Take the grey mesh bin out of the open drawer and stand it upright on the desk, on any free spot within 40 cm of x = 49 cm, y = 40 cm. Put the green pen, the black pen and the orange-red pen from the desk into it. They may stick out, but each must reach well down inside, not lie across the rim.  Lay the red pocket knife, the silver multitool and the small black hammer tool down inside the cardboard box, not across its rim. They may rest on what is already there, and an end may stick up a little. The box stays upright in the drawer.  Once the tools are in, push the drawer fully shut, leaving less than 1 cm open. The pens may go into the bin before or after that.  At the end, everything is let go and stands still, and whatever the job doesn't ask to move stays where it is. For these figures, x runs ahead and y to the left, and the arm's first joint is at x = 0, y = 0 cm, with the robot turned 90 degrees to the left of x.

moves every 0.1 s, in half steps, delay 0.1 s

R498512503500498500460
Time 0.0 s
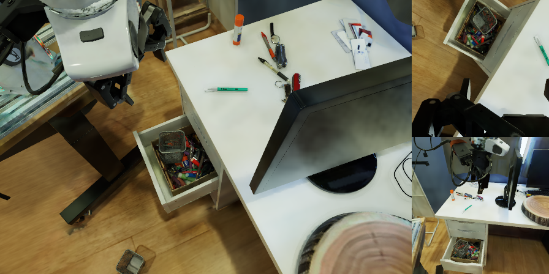C562 R474589325505597522555479580088e382474373

R497524508497496501460
R493558519494488501460
R491588530492480502466
R484628544489472502477
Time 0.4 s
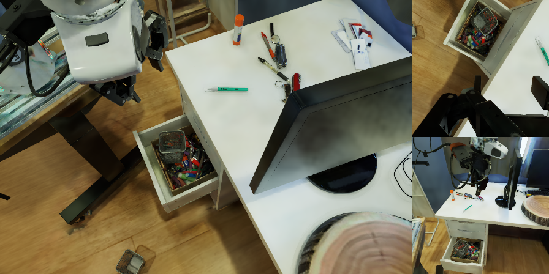C562 R474592327504598522554479582058e383474373

R479656551486466503487
R475674555486462503500
R473680557485460502500
R476680553485460502500
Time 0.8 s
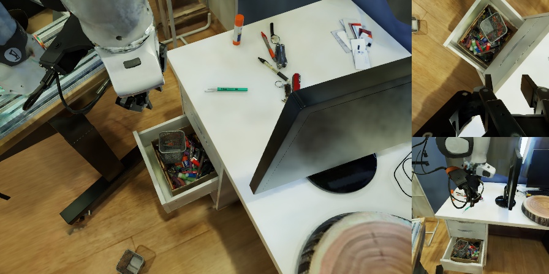C562 R471614335500599516541485590040e392476369

R478680553485460502500
R483682549486460500500
R489686547486460500500
R494690543487462499500
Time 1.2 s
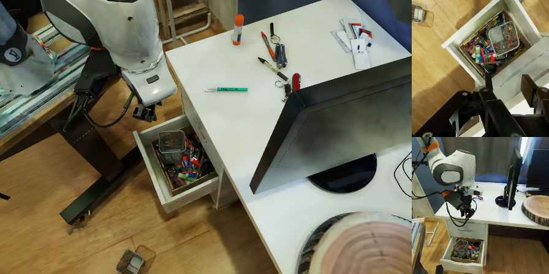C562 R468641343497600507522493597040e410482362

R497694538487464499500
R505698529487466499500
R514702519485466498500
R522696507487470499500
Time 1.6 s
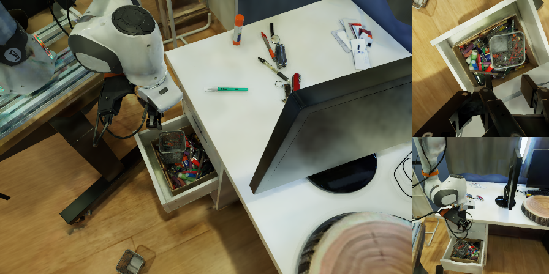C562 R466667350497600501502499600040e434499359

R525690497488476497500
R523666491489482498500
R520642484492488497500
R515602484495494497500
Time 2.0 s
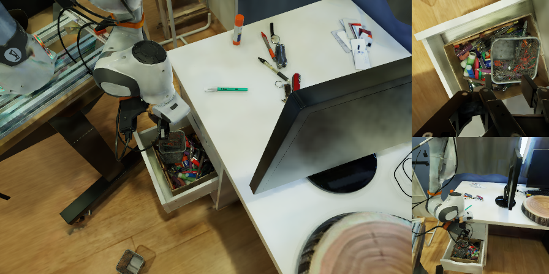C562 R467692353498600496491504599040e452523363

R515570484
R514538485
R512516489
R509504489
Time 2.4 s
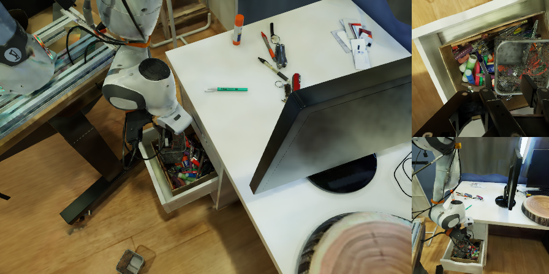C562 R468704352498600495489505599040e457535364

R505500492
R503500492
R501500491
R502500494
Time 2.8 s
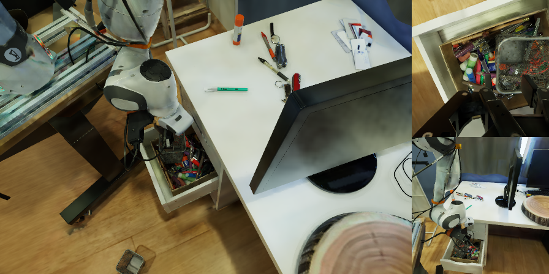C562 R469704351499600494489506599040e457536364

hold
hold
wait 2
R501522498
R503542495
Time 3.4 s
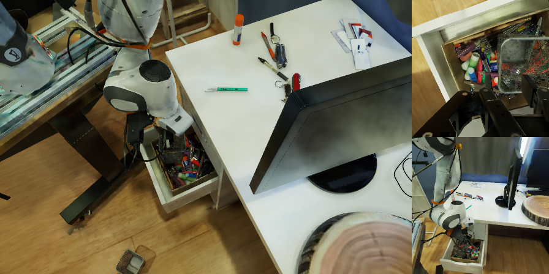C562 R469704351499600494489506599040e457537364

R503568495
R503588495
R505590496
R504584498
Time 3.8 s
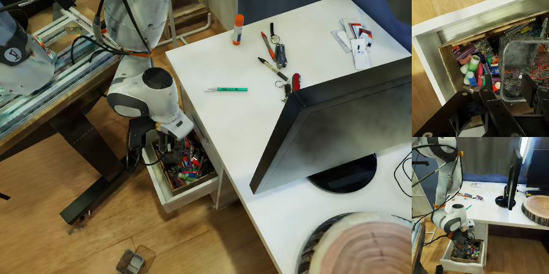C562 R469712350499600494488506599040e458543364

R506564499
R507548500
R509530501
R509518501
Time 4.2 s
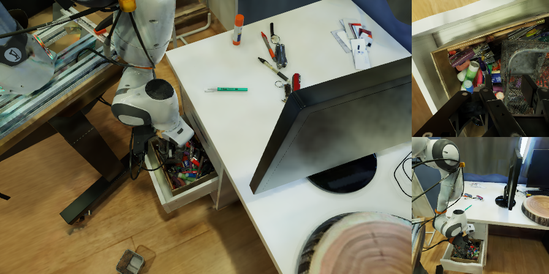C562 R468721350499600493487506599040e459553363

R506510502
R504504500
hold
hold
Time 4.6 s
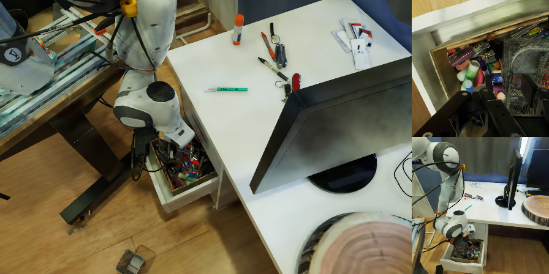C562 R469723350499600493487507599040e459555363

hold
hold
R499502502502504501460
R499502502502502501460
R501502503502502501464
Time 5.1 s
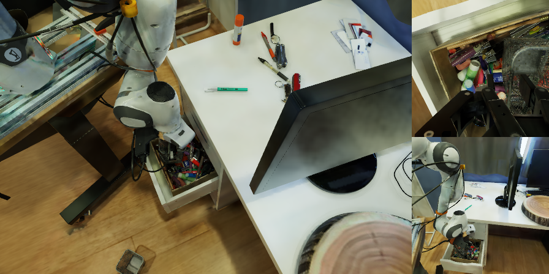C562 R469723349499600493488507599031e459555363

R500502504502502501475
R500502504502500501485
R499500502501500503494
R499500502501500503494
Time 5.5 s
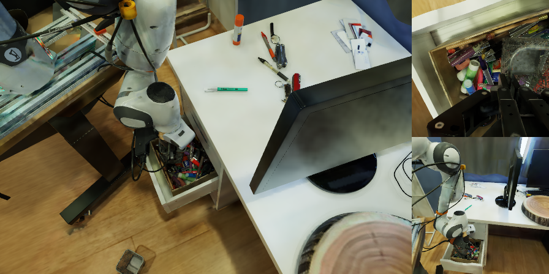C562 R470723350500600494489506599006e459555363

R499500502499500502494
hold
R499488502
R499476502
R497448501
R496418500
R489376498502498501494
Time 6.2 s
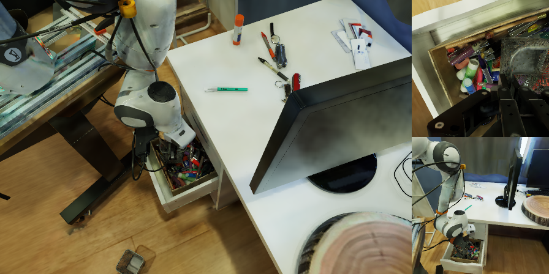C562 R470722350499600494489506599006e459553362

R486342496
R478308493504498500494
R471286493504496500494
R464274494506494499494
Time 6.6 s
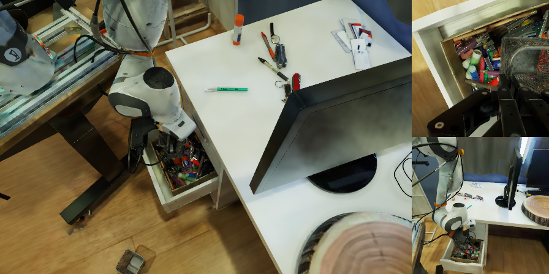C562 R471705349501600494491506599006e456537362

R460268496507494500494
R458268499507494500494
R458268502507494500494
R458270502507492497494
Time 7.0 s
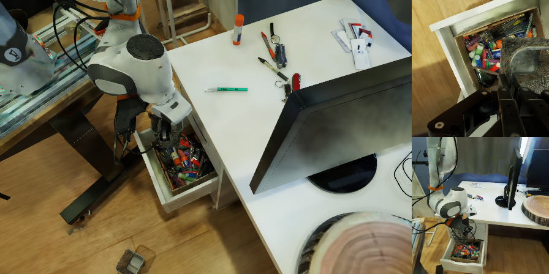C562 R470677347501600497491503600006e443509359

R458270502505492496494
R466282509503492495494
R473294513502492494494
R492330535502494494494
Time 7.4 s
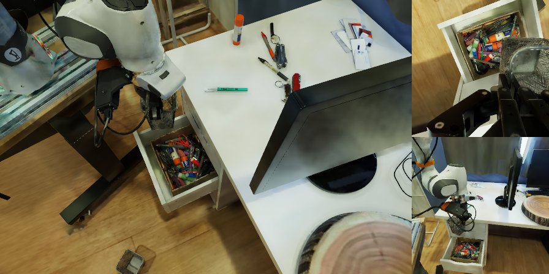C562 R468648348501600502490499600006e417486361

R508364555502494494494
R535410586502494494494
R557446607502494494494
R579476629503496495494
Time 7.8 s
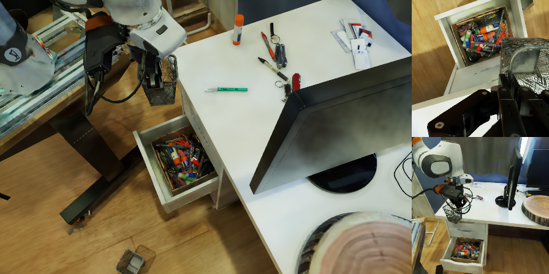C562 R472629357503600503488497599006e398477371

R600492642
R613502647505502496494
R619510649505502496494
R619518644
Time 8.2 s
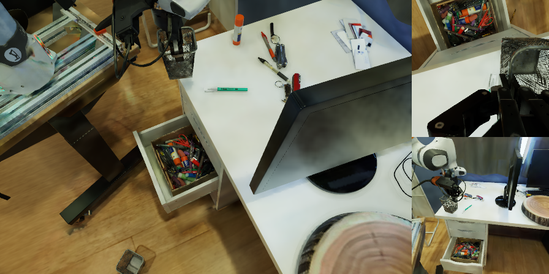C562 R485626378506600505486496599006e402478374

R618522639506502499494
R603538618
R590552597
R565568562501500498494
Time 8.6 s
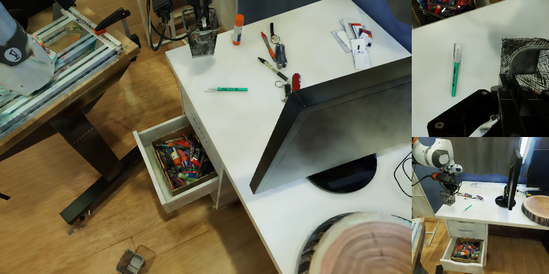C562 R500628398507599508486493599006e415483374

R546578536
R531568515
R523556505
R519538503
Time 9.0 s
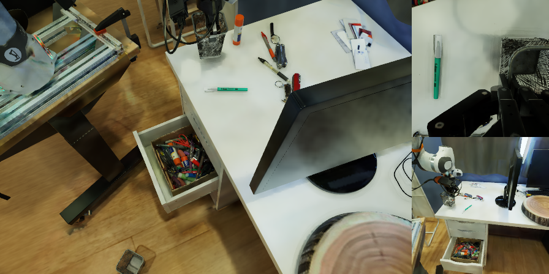C562 R504638404505599509486492599006e426489374

R518524505499502494494
R516512505499500494494
R516504505497500493494
R514502504497500493494
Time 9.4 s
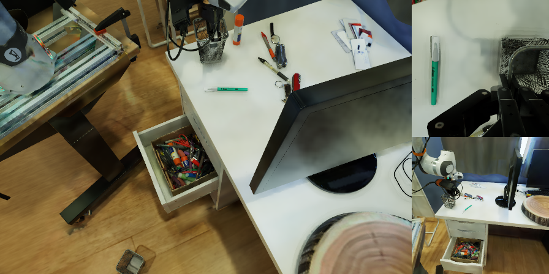C562 R505643404504599509486491599006e430492374

R512502503497500493494
R511502502497500493494
R511502502497500493494
R508502503499500494526
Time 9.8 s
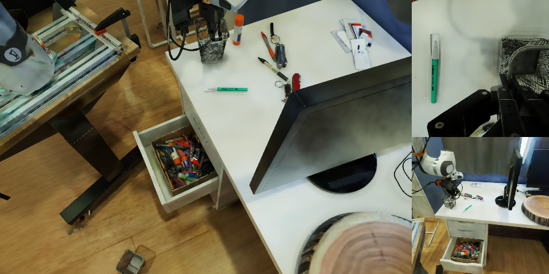C562 R506643404505599509486492599006e430492374

R505502503499500497526
R502502501498500499524
R498502499500500500514
hold
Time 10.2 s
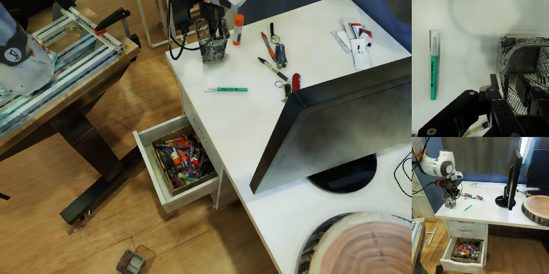C562 R507643405507599508486493599030e430493375

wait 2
R498488499
R498474499
R502442494498502506500
R501412491497504512500
R511404471494508520500
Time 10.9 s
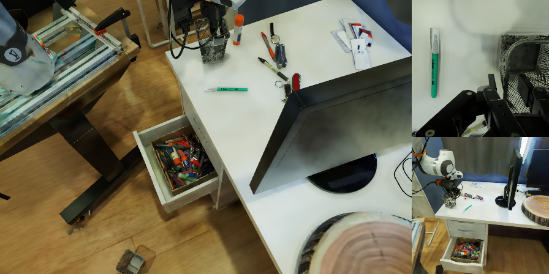C562 R508641405507599507487494599033e429492375

R521408456494510527500
R540442426493512533500
R557478403494512539500
R569526392496512543500
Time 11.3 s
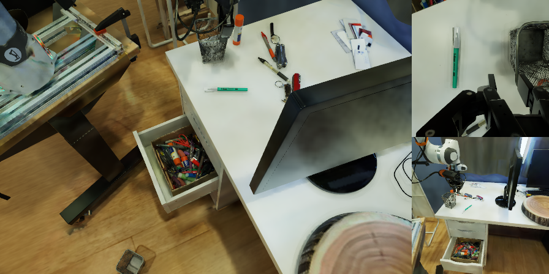C562 R512629397496600502493498600033e427490374

R578566393500512545500
R565594420502508542500
R552608448501506539500
R533590478502502530500
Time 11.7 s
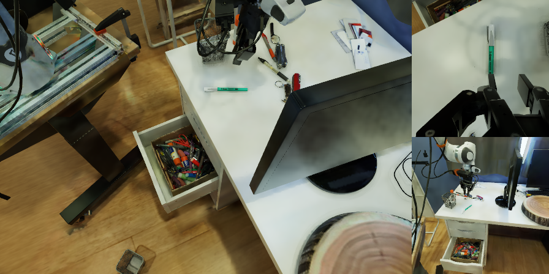C562 R520635380477597500503501600033e438501370

R521564497503500521500
R513530506503498514500
R507504507502496508500
R503488507500496507500
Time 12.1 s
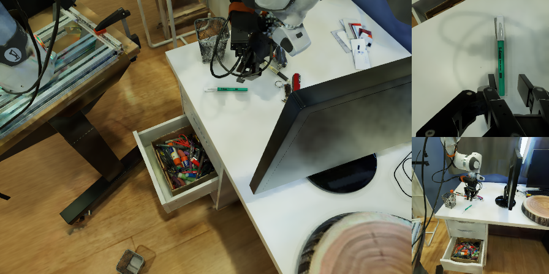C562 R524647378468595501505500600033e448513368

R498484506501496506500
R497486505501496506500
R493490503501496506500
R495492504
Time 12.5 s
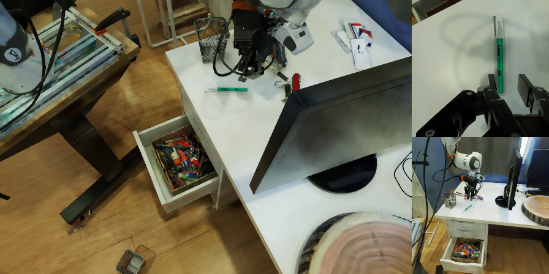C562 R524646378467594501504501600033e449514368

R496496502
hold
hold
hold
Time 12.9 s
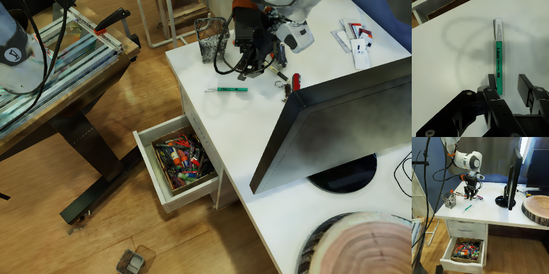C562 R524645378466594500503501600033e449514368

hold
hold
R499522502
R498544503
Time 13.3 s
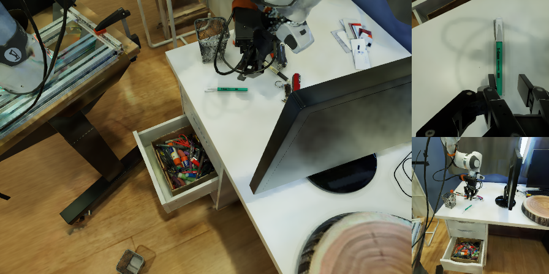C562 R524646378466594500502501600033e449515368

R498570503
R502588504
R508588503
R511580502
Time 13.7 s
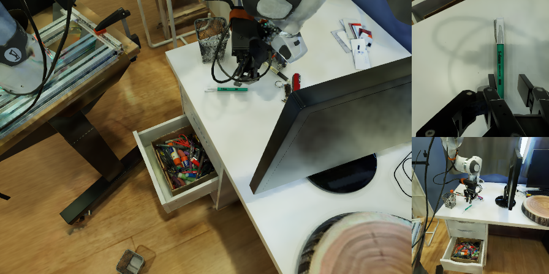C562 R522654379464593501503500600033e451519368

R513558501
R516540501499498494500
R517524499499498494500
R515516498497498493500
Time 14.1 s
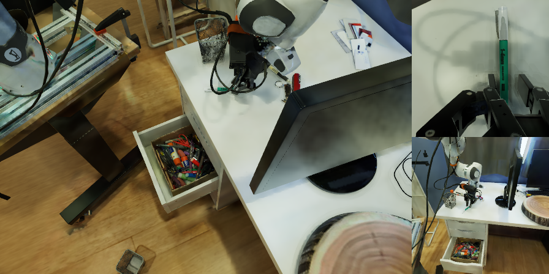C562 R521663379463593502503499600033e454525368

R515510498497498493500
R513508499497498493500
R511506498499500494500
R511506498
R511506498
R510506499
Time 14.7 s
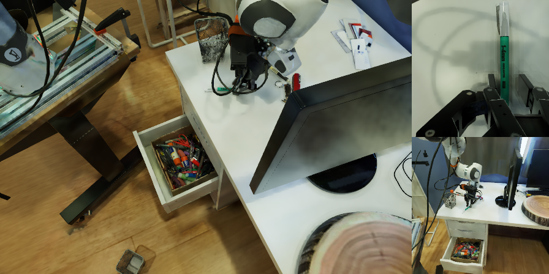C562 R522664379464593501503499600033e454526368

R507506500498500496468
R503504499498500496468
R502504501499500497472
R498504503498500499483
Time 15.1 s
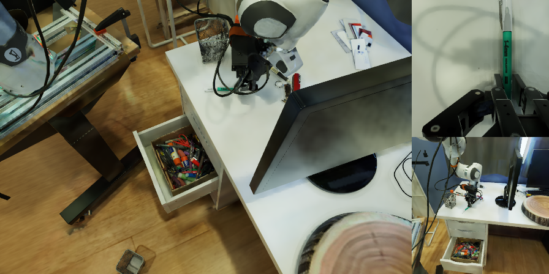C562 R524664379465594501502500600013e454526368

R495504504500500500491
R496504502500500500491
R496504502500500500491
R496504502
R496504502
R496504502
R496504502
R496504502
R496504502
R496504502
R496504502
R496492502
R496480502
R495466504
R495450504
R495430508501492491491
R491414514500484486491
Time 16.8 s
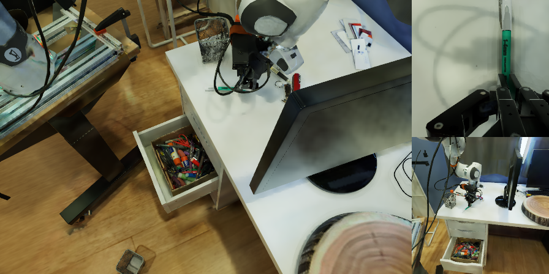C562 R524663379466594500501500600009e453524369

R485390528502470475491
R475372539503458466491
R463356550507450459491
R448346555509444456491
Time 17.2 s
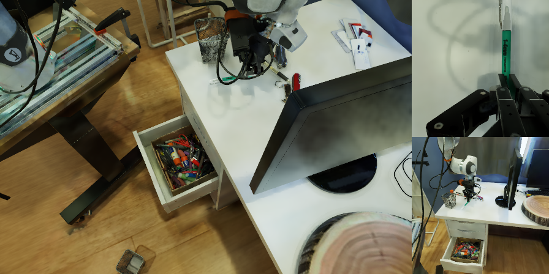C562 R527652385481598498487499599009e448513370

R437348557513440454491
R430352555516440453491
R425364552519440455491
R422374552521440456491
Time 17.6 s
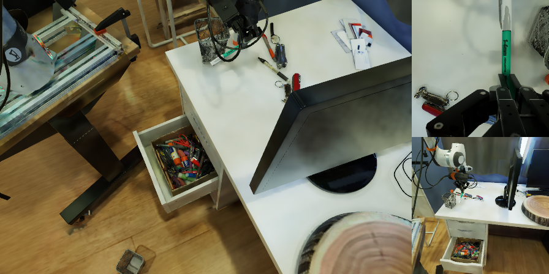C562 R526635396503600503461498592009e435497372

R427392548523444460491
R433406543523448465491
R440422538521452466491
R450432534520454468491
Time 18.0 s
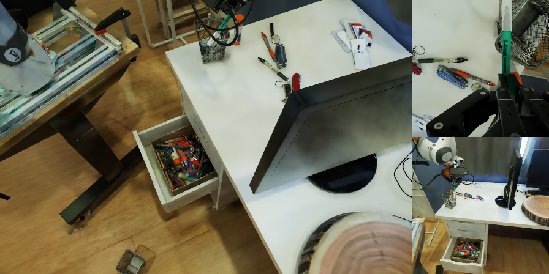C562 R517618410522594524433496574009e418484370

R456440536521454471491
R462446537524454473491
R466458535528452475491
R469466535534448477491
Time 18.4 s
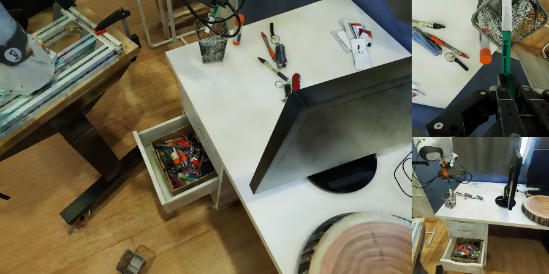C562 R510610417528586542418499557009e410481366

R473482528536452480491
R483490523537458483491
R492492516534468488492
R498490515529476492491
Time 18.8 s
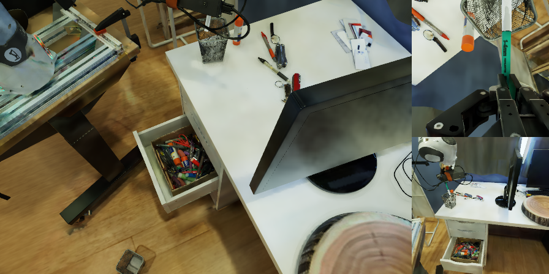C562 R505610419523578558407500537009e410483355

R503486514520484494491
R508482510513490494491
R512478508508492495491
R512476503505494496491
